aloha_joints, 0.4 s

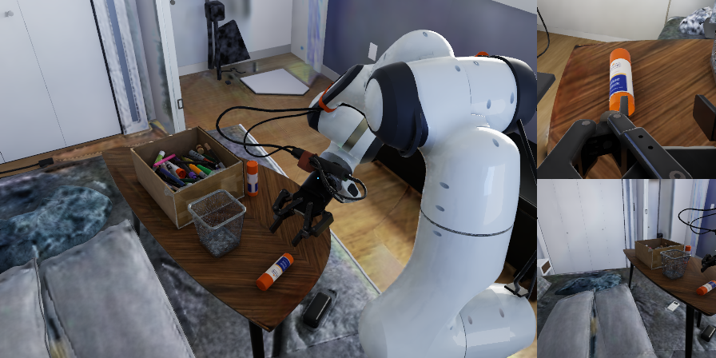R joints -28 12 -1 -129 43 84 29, 383 -2 41, -22 90 -38, 97 22 -2, 60. Camera -141 433 739, 63 -47 -62, -59 -80 1
[-0.492, 0.201, -0.018, -2.248, 0.758, 1.465, 0.503, 0.69]

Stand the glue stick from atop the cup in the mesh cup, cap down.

[-0.516, 0.191, -0.035, -2.265, 0.719, 1.412, 0.443, 0.68]
